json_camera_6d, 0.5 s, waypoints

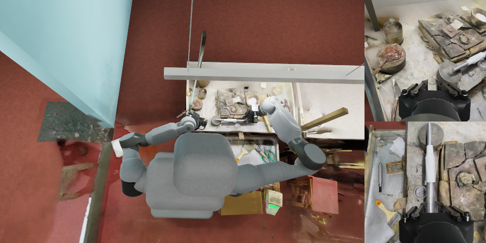R 429 -4 1348, -24 30 92, 0 -95 31, 23. L 165 -13 1329, 47 -15 87, 82 44 -36, 20. Camera 1312, 1 -32 -95
{"right": {"position": [0.429, -0.004, 1.348], "rotation": [-0.971, -0.077, -0.228, 0.002, -0.950, 0.314], "gripper": 0.023}, "left": {"position": [0.165, -0.013, 1.329], "rotation": [0.325, -0.886, -0.331, 0.823, 0.437, -0.363], "gripper": 0.020}}

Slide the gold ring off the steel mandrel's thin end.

{"right": {"position": [0.428, 0.003, 1.362], "rotation": [-0.970, -0.079, -0.229, 0.001, -0.947, 0.320], "gripper": 0.000}, "left": {"position": [0.168, -0.001, 1.370], "rotation": [0.490, -0.805, -0.334, 0.805, 0.565, -0.182], "gripper": 0.000}}
